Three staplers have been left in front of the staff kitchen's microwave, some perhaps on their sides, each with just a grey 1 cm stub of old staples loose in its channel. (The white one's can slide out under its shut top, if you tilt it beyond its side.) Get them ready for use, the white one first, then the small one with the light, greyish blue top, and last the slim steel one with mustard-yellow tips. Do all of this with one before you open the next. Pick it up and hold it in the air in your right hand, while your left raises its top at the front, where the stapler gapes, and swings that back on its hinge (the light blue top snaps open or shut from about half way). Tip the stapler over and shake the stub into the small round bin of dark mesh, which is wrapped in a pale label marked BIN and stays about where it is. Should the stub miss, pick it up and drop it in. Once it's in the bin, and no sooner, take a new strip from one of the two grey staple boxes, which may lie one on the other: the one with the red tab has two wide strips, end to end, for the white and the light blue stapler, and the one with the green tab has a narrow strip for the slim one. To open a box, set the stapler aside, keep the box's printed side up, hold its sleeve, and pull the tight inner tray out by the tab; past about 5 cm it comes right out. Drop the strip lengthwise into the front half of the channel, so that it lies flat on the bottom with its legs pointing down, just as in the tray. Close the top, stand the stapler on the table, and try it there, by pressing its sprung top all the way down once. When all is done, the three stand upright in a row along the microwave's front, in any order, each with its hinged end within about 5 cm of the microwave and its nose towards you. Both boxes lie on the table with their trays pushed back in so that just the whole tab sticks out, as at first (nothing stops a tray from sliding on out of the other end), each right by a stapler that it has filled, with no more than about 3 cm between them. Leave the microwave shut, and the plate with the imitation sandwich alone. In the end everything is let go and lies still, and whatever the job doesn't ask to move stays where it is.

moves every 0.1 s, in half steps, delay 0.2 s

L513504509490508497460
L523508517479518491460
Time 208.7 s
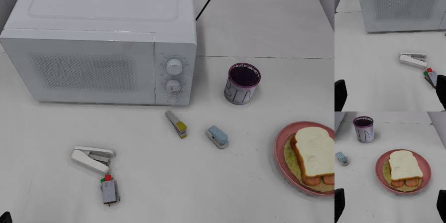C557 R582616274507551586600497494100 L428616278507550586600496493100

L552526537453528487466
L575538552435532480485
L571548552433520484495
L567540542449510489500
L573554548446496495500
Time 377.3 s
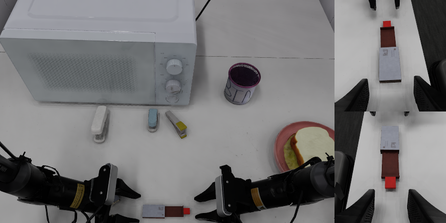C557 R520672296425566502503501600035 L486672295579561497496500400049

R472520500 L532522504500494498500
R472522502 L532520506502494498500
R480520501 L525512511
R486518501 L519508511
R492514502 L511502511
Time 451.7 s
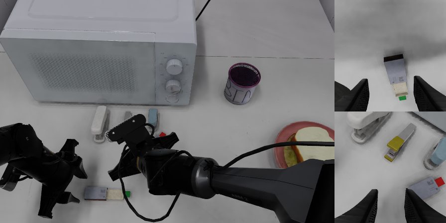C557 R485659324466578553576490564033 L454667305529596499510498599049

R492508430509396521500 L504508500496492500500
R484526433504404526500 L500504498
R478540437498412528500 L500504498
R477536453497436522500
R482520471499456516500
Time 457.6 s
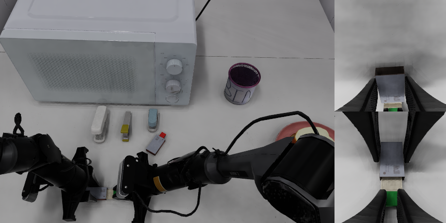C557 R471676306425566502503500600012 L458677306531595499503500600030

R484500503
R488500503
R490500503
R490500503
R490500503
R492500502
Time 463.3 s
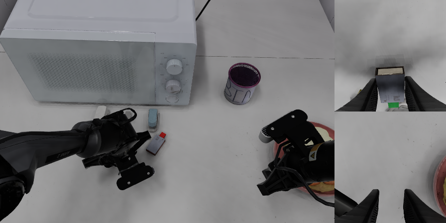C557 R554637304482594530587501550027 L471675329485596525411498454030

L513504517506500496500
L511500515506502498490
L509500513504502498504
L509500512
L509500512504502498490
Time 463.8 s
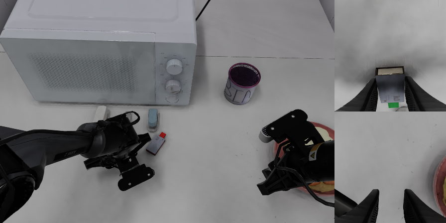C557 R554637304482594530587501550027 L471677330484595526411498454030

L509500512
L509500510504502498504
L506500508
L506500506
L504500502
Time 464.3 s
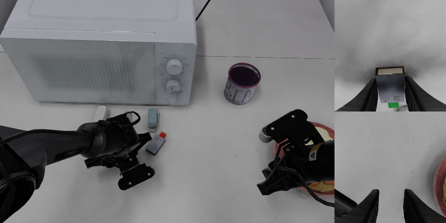C557 R554637304482594530587501550027 L471677331485595527411499454030

hold
hold
L500500500500500500514
L500500500500500500513
L498500498498500500507
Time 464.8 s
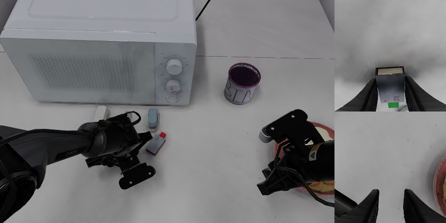C557 R554637304482594530587501550027 L472677332485595528411500454032

L496496498
L498496498
L498496498
L498496498
hold
hold
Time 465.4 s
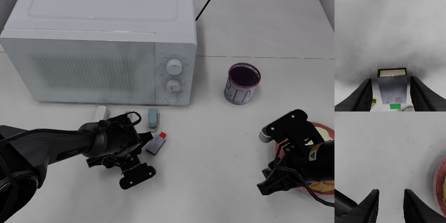C557 R554637304482594530587501550027 L472678332486595528411500455042

hold
hold
hold
L502488496
L504478494
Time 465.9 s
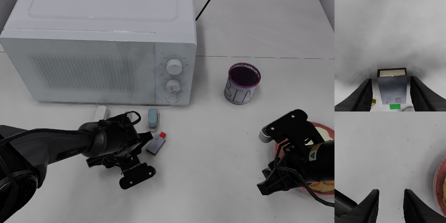C557 R554637304482594530587501550027 L472678332486595527411500455042

L505462490
L509450487
L501446480502488494500
L490446475501476490500
L472446466499450478500
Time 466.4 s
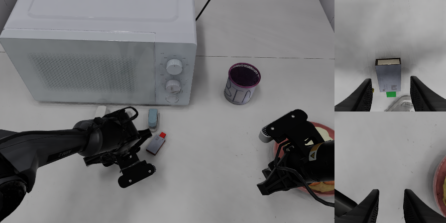C557 R554637304482594530587501550027 L472670330486595527412500453042

L453448455496428470500
L447450451494412464500
L449454453494406464500
L453458457494406462500
L455460457494406462500
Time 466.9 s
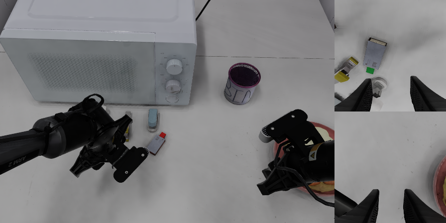C557 R554637304482594530587501550027 L465659324493597523439514422042

L455464459494406460500
L458464460496404460500
L458468460496404460500
L460470460496404460500
L457472458494406460500
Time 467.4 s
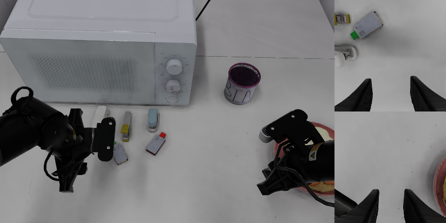C557 R554637304482594530587501550027 L456649316506598520506520402042

L453474459494406460500
L454482461496414464500
L456488461496420466500
L468496470497444476500
L483500483497466486500
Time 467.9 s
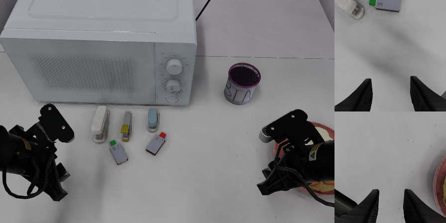C557 R554637304482594530587501550027 L446643307517595525568508427042

L494502492498484494500
L498502496500492496500
L498504498
L500504498
L500504498
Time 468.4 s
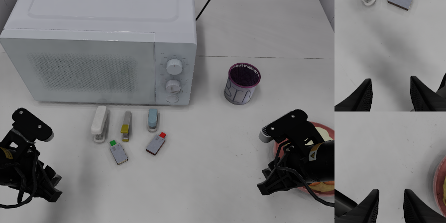C557 R554637304482594530587501550027 L443642305519594528581501441042

hold
hold
hold
L500500504
hold
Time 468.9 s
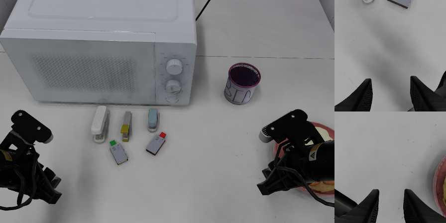C557 R554637304482594530587501550027 L442642304519594527581500442042

hold
hold
hold
hold
hold
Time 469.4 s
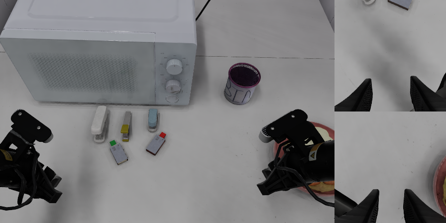C557 R554637304482594530587501550027 L443642304519594528581501442042

hold
hold
hold
hold
hold
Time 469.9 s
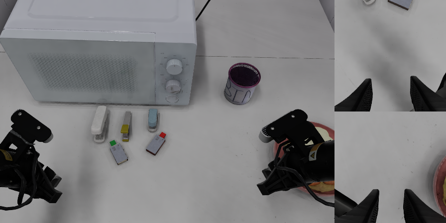C557 R554637304482594530587501550027 L443642304519594528581501442042

hold
hold
hold
hold
hold
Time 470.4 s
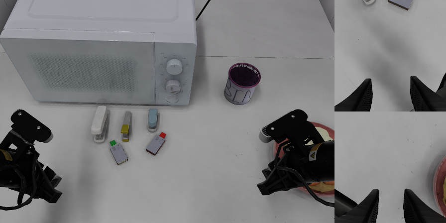C557 R554637304482594530587501550027 L442642304519594528581501442042

done
